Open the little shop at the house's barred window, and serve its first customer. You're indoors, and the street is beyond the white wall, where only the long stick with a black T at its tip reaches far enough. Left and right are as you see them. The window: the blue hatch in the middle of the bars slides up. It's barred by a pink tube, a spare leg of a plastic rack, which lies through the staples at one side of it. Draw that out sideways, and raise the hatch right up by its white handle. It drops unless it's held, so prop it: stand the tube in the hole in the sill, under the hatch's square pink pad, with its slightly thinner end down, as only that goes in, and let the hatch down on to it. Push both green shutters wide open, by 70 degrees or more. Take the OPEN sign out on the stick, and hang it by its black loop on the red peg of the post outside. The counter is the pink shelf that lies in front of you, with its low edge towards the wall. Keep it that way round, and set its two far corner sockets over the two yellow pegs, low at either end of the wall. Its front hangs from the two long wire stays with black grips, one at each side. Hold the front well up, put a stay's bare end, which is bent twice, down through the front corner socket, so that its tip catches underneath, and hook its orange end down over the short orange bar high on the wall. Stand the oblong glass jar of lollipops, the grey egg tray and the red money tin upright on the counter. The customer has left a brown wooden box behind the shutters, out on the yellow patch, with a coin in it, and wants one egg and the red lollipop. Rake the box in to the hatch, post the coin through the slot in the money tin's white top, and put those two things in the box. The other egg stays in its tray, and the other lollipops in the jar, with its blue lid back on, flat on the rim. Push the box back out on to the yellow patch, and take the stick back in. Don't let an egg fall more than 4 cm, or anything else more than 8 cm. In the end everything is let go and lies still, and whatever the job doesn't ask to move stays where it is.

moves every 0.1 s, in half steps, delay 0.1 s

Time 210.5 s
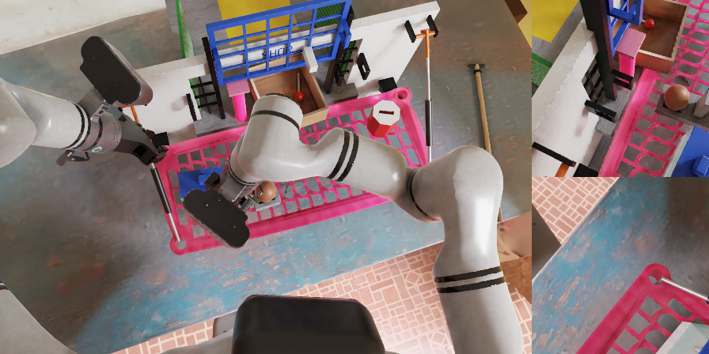C573 R479686294474596500421479558034e551617281 L453665314524594526564505423032e401618266

R549510520538438477500
R554514530540438475500
R559516540540438475500
R561520545538438477500
R547516538529454482500
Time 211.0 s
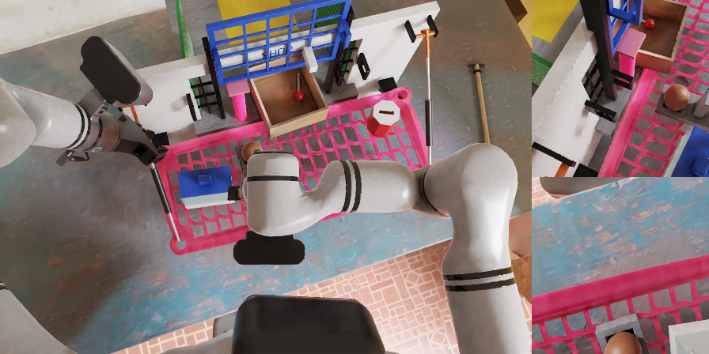C573 R492689298489597523401489497034e553614281 L453665314524594526564505423032e401618266

R534510527521468487500
R515502513510482495500
R506500506
hold
hold
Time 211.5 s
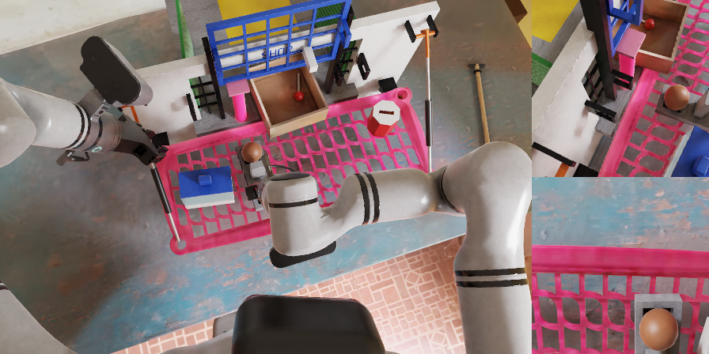C573 R500692304491593535404502471034e559615281 L453665314524594526564505423032e401618266

hold
hold
R500518498498500504526
R500540498498498504526
R502564494496496504517
R500576494496496506500
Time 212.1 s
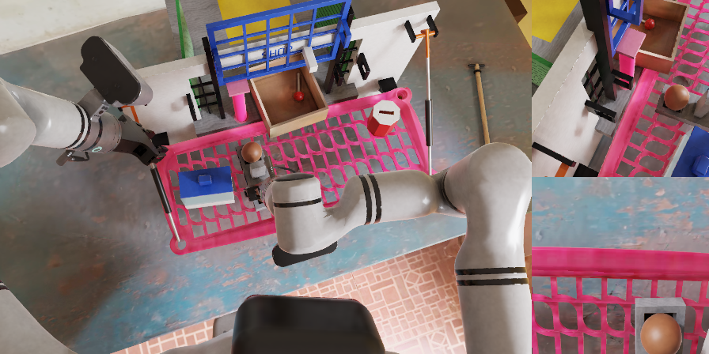C573 R500697305489593535405500470058e561618282 L453665314524594526564505423032e401618266

R500562498498498504500
R496546500
R492536505
R493536508
R493526508
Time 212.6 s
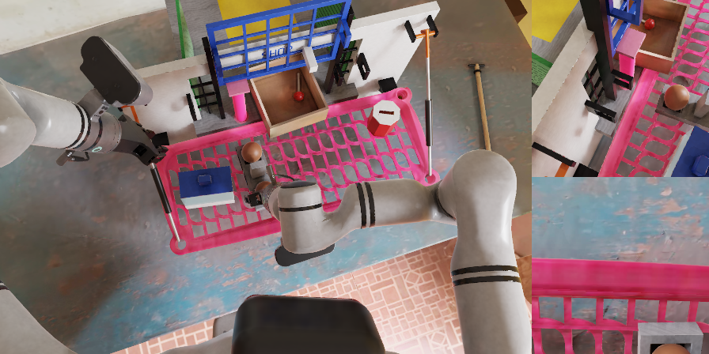C573 R500711306487593534405498469059e562626281 L453665314524594526564505423032e401618266

R496518504
R498510500
R500504498
hold
hold
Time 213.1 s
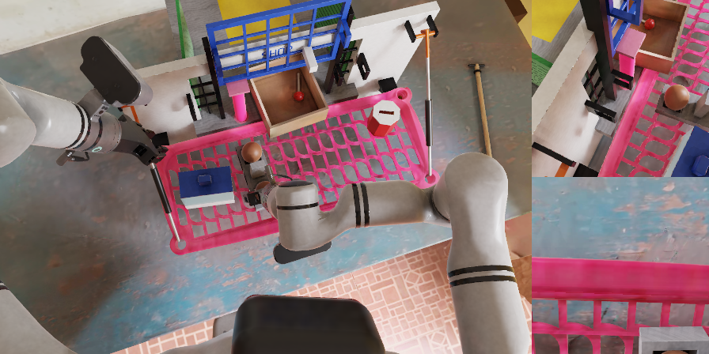C573 R499714307487593533405498469059e562628281 L453665314524594526564505423032e401618266

hold
R498500500498498502494
R498500500498498502494
R500500498498502500488
R500500496498502500488
R498500496498500500488
R498500496500500500488
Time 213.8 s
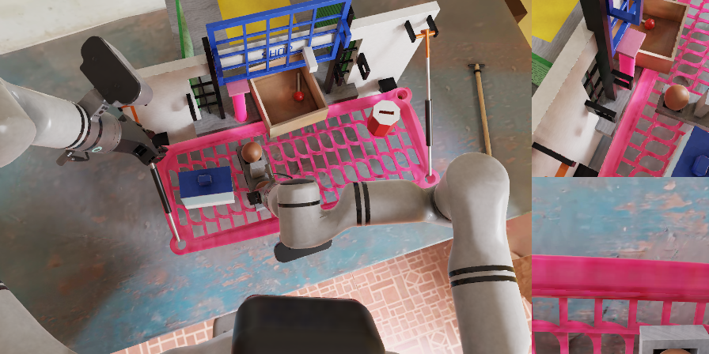C573 R499714307486593533405497468045e562628281 L453665314524594526564505423032e401618266

R498500496500500500488
R498500496500500500494
R498500498500500500494
R498500498500498500494
R498500498500498500504
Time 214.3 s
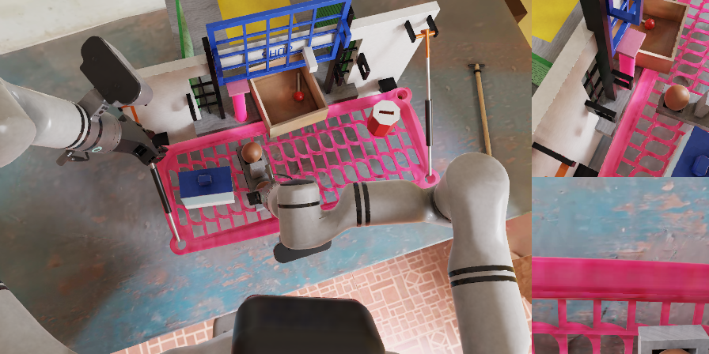C573 R499714307486593533405497469044e562628281 L453665314524594526564505423032e401618266

hold
hold
R498482498
R498464498
R502442498500502498500
R506432498
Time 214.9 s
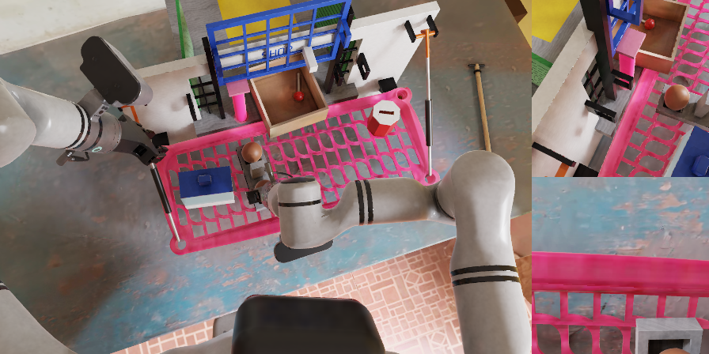C573 R499711307486593533405497468044e562626281 L453665314524594526564505423032e401618266

R526420500507514482500
R548414501512524469500
R546430533522514478500
R545452567531502492500
R541478597534492506500
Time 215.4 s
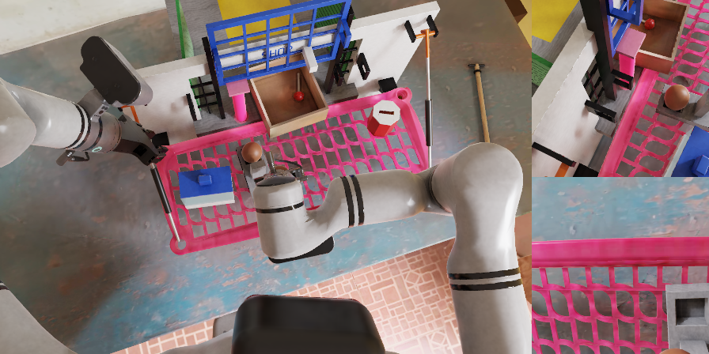C573 R507692311503590544403514479044e557613281 L453665314524594526564505423032e401618266

R531496604533482516500
R526506608530478522500
R524510608528476524500
R524512608528476526500
R527514604528478526500
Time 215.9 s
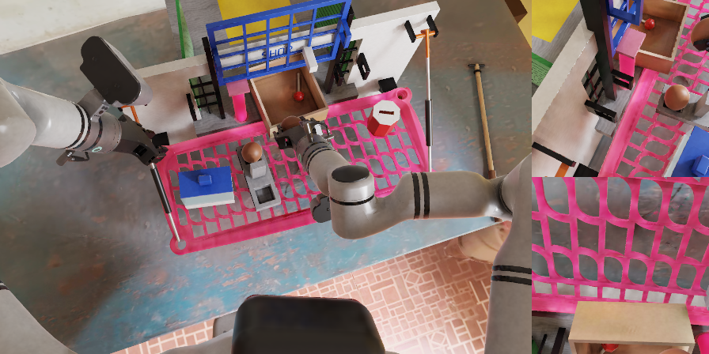C573 R513691337479572566407505464044e579618279 L453665314524594526564505423032e401618266

R517526593521484518500
R504540581515490511500
R481548563508494507500
R474556550
R464554548
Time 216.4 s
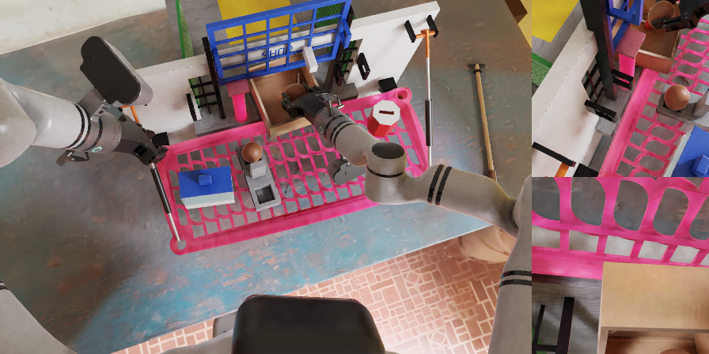C573 R515700359464559572411501455044e587630276 L453665314524594526564505423032e401618266

R462552547
R472542532
R477528518
R485516513
R489510509
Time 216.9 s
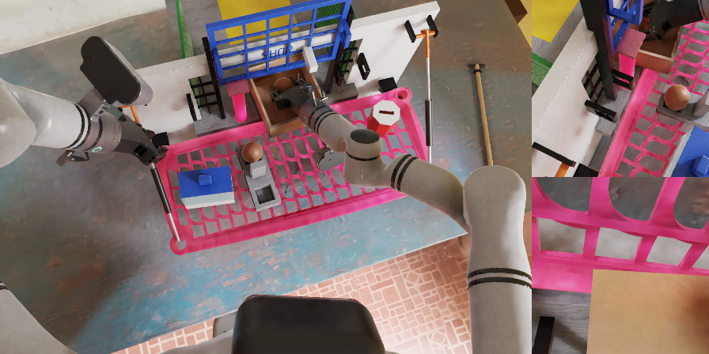C573 R509710368464559572411501454044e575636278 L453665314524594526564505423032e401618266

R492504503
R496502500
hold
hold
R498500500498500502514
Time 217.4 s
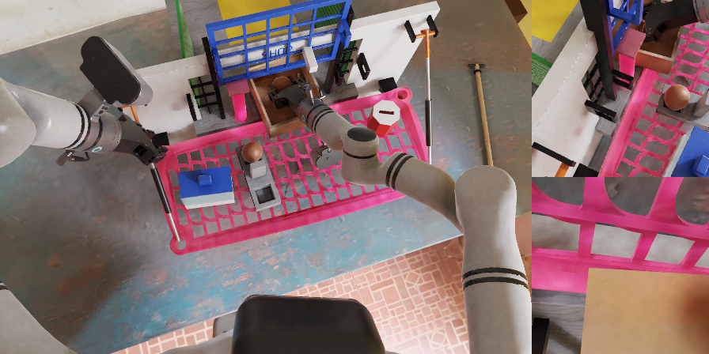C573 R508711369464559572411501454044e573637279 L453665314524594526564505423032e401618266

R498500500498500502512
R500498500500500500508
hold
hold
hold
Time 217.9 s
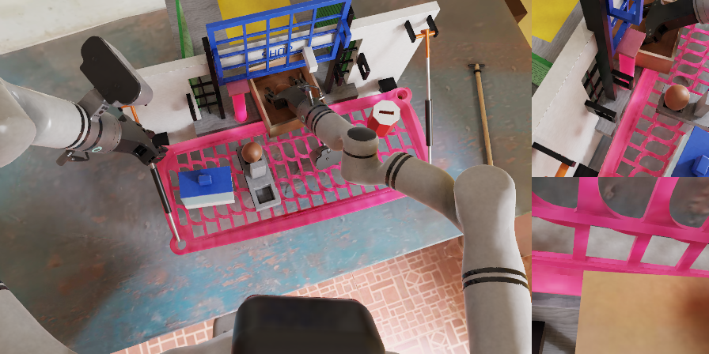C573 R508711368463559571411500454055e573636279 L453665314524594526564505423032e401618266

R502498502
hold
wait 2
R507482484
R516466469
R529446456
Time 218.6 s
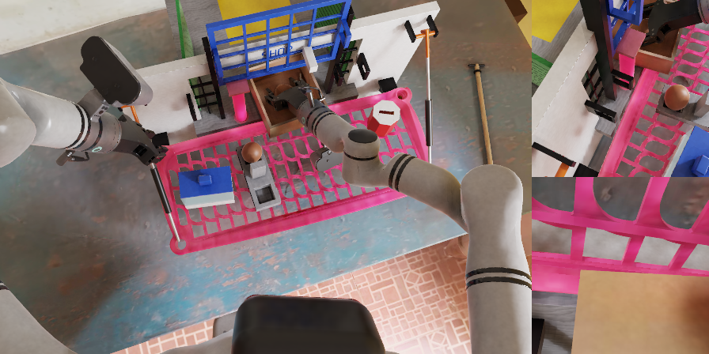C573 R508709366463559571411500454055e576634278 L453665314524594526564505423032e401618266

R540436449
R542432445500504500500
R548434447498506502500
R578442452486526523500e583462460
R612452454473546542500e599468441
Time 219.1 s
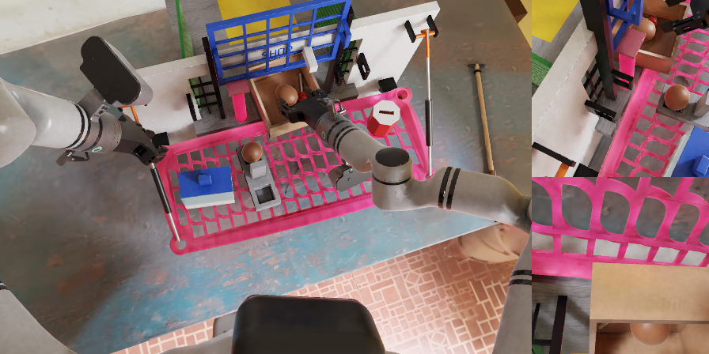C573 R516693352463559571410494457055e592623274 L453665314524594526564505423032e401618266

R636468456464556548500
R633468460464558552500
R631476461466560552500
R631486461466562548500
R631500463467564546500e544450425
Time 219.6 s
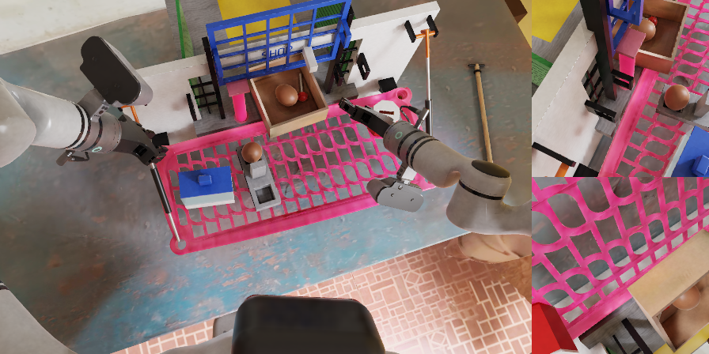C573 R543685342468564570413451505055e612615258 L453665314524594526564505423032e401618266

R629508467469566544500e531452432
R629518469469570540500
R626524473471572538500
R626534475471572536500
R626542475471574534500
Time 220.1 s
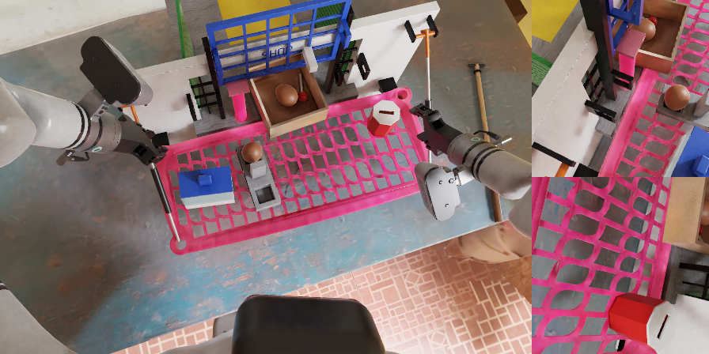C573 R578688333485574565465434567055e620606242 L453665314524594526564505423032e401618266

R618546473473576536500
R612550470475574536500
R609556468479574539500
R601560465483576541500
R593568459487576543500
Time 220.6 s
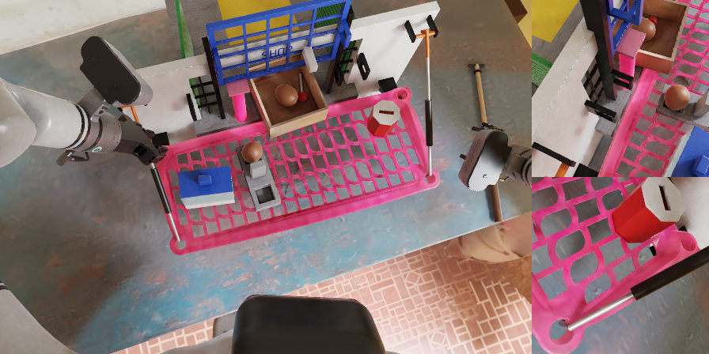C573 R608700327499585553536451579055e622608236 L453665314524594526564505423032e401618266

R587570458491576545500
R580576454497576546500
R574578451503576544500
R572582447503576542500
R574582447503576544500
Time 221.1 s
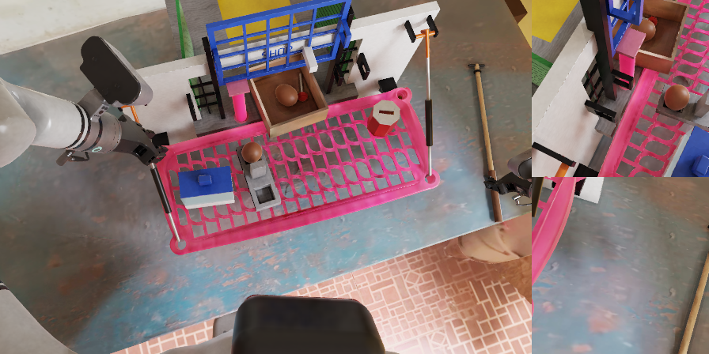C573 R630718316500586551591479535055e625619229 L453665314524594526564505423032e401618266

R553566460504558534500e499572464
R534552468502544526500e496556472
R513528485501520512500
R502510494500508504500
R496500502
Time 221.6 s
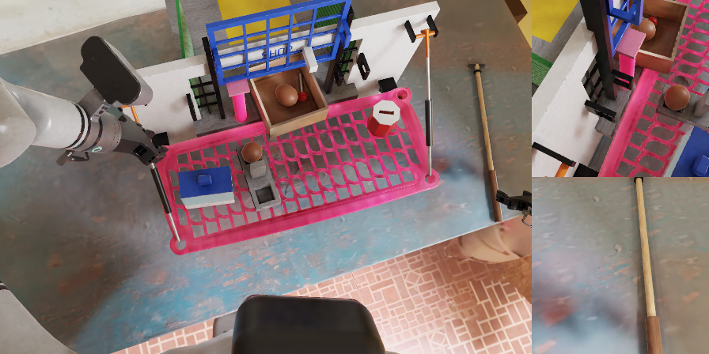C573 R641730308502585552600499497055e625631223 L453665314524594526564505423032e401618266

hold
hold
hold
R501522516500498500479
R500544530500498500479
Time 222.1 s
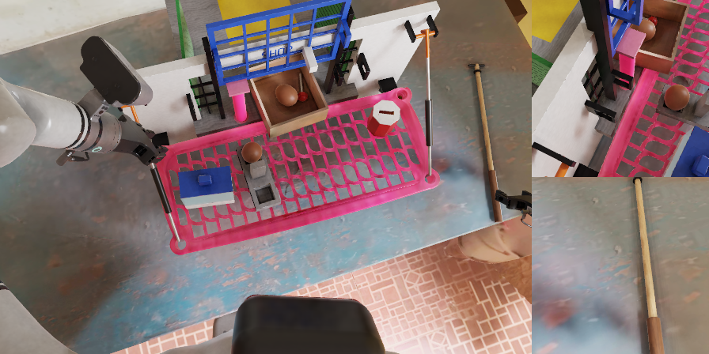C573 R641730309502585552600499497052e624632224 L453665314524594526564505423032e401618266

R491556539502500504486
R489558541
R489552535
R484544531
R486530525
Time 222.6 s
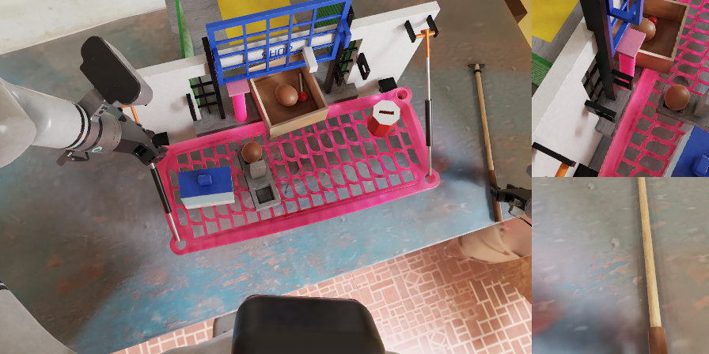C573 R642743316502585552600498499035e619645233 L453665314524594526564505423032e401618266

R489522517
R491510511
R494504506
R496498504
R498498504
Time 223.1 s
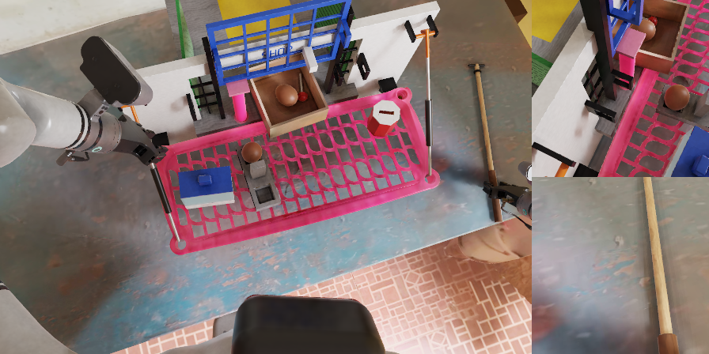C573 R641747319502585552600499498035e615649237 L453665314524594526564505423032e401618266

R498498504
hold
R496500504
R496500504
hold
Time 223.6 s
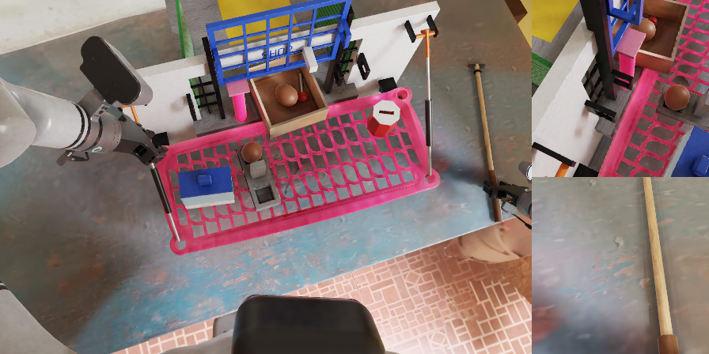C573 R641747319501585552600499498035e615649238 L453665314524594526564505423032e401618266

hold
hold
hold
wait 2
R500500500500500500466
R500500500500500500466
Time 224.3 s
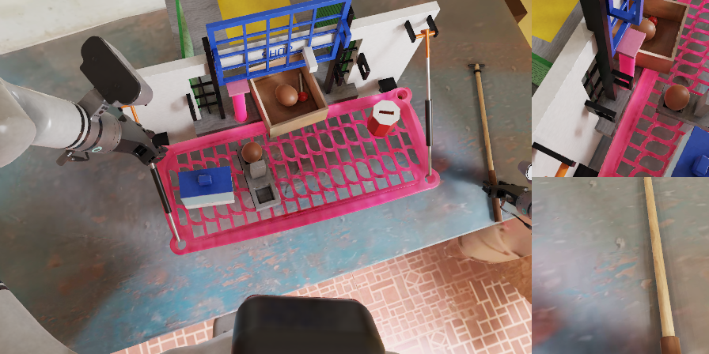C573 R641747319501585553600500498029e615649238 L453665314524594526564505423032e401618266

R500500500500500500478
R500500500500500500485
R500500500500500500485
R500500500500500500485
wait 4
R500474500
R500448500
R499414490500496502490
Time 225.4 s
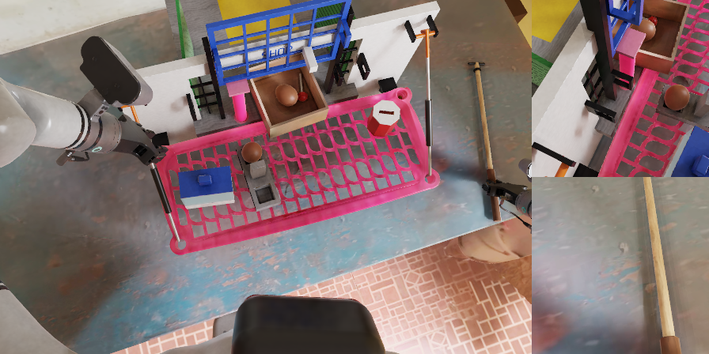C573 R639744320500585553600502497016e617646236 L453665314524594526564505423032e401618266

R491396479500494506490
R476384470501492512490
R462378467503492518490
R457378463502492522490
R455378463502492524490e510448445
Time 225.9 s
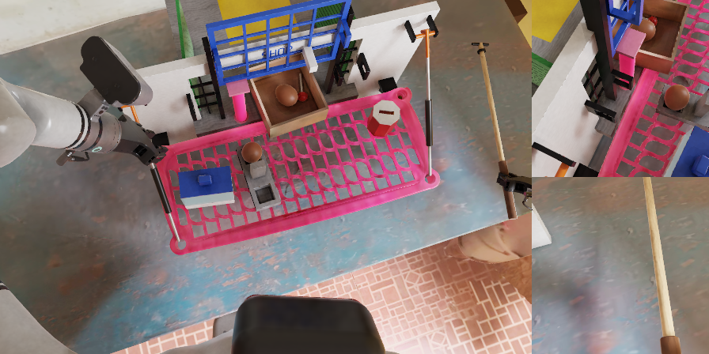C573 R631716315486583554599514503016e625628225 L453665314524594526564505423032e401618266

R453380460502492524490e504456450
R451384458502492522490
R449386460500490522490
R447384462500490522490
R441386460501490520490
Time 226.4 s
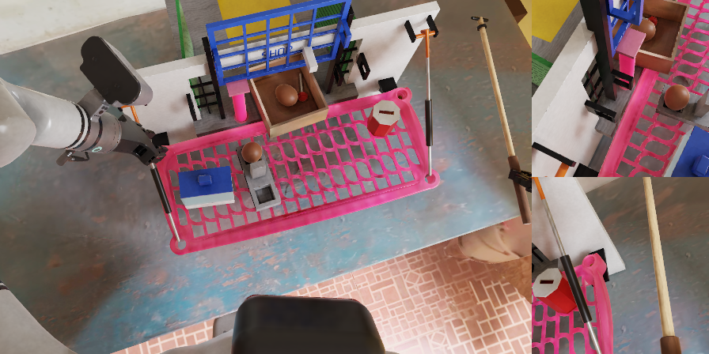C573 R617685307464576555593536511016e626615214 L453665314524594526564505423032e401618266

R435390455499488518490e492460471
R427400451495486516490e490460475
R420410446491486511490
R412432443488484503490
R408450441486482497490
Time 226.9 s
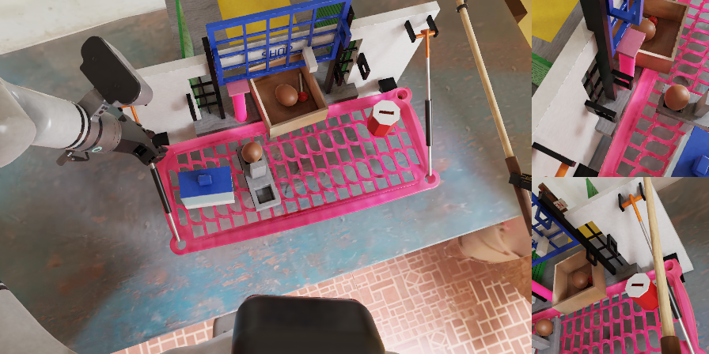C573 R601661297449570549585549519016e624605208 L453665314524594526564505423032e401618266

R404484437481480487490e482454493
R402508435477478480490e484458505
R408536435476476470490
R412548441476478466490
R412552441477476462490
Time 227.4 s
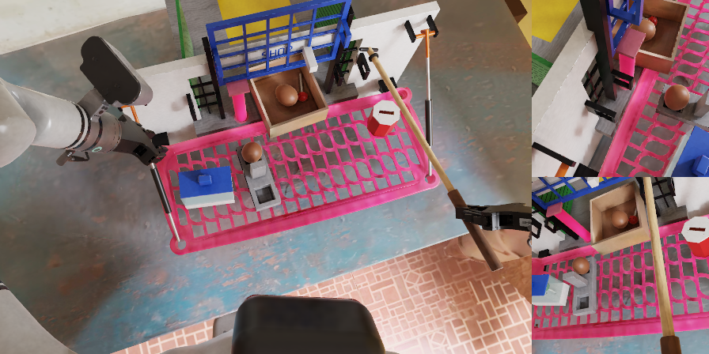C573 R573658281452584525587542526016e616589209 L453665314524594526564505423032e401618266

R410552443477476464490
R429540455480480470490
R456532467486488477490e386418552
R481518481491494487490
R497506492496498496490
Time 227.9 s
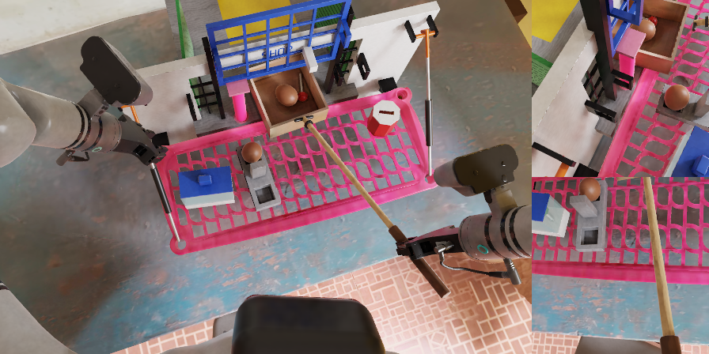C573 R555667271470595505590526535016e595565222 L453665314524594526564505423032e401618266

R502502500
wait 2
R502502498
R502502498
hold
R500518502
R500536504
R497554508498504502490
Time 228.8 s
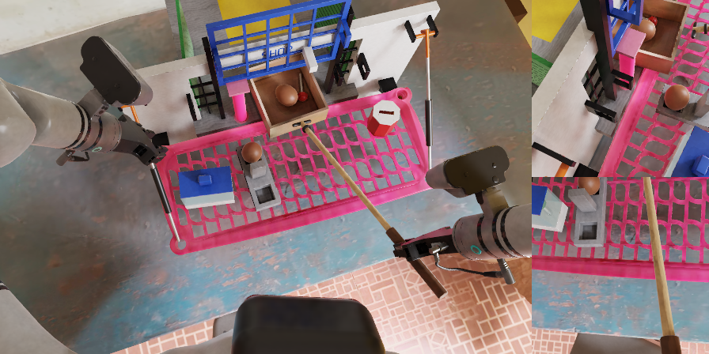C573 R555670271471596505590525536016e592563225 L453665314524594526564505423032e401618266

R495562512
R495544512
R493520512
R489506519500502500490
R486504523
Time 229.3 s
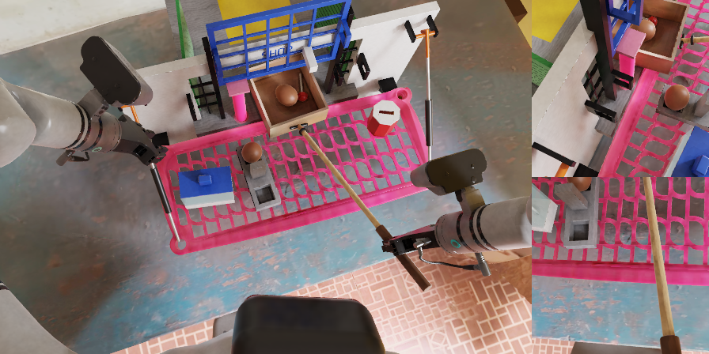C573 R553679274470595504590527534016e587563235 L453665314524594526564505423032e401618266

R476508532504506500490
R463514541508510499490e478502532
R459516543508510499490
R461518539506506498490
R461518541506508498490
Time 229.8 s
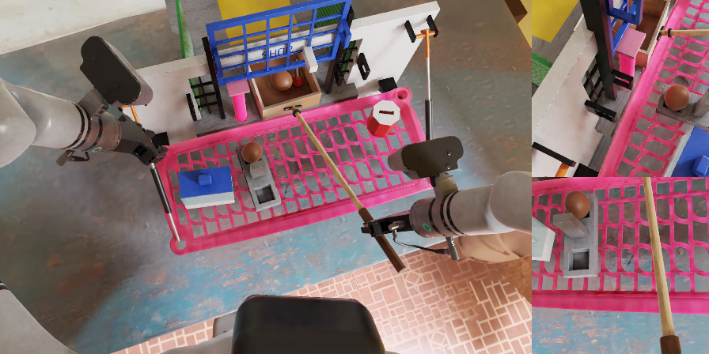C573 R545682282471595510592525529016e582564242 L453665314524594526564505423032e401618266

R459516545508508499490
R462518547508508499490
R464520554508506499490
R470520558508504499490
R472522560508502499490
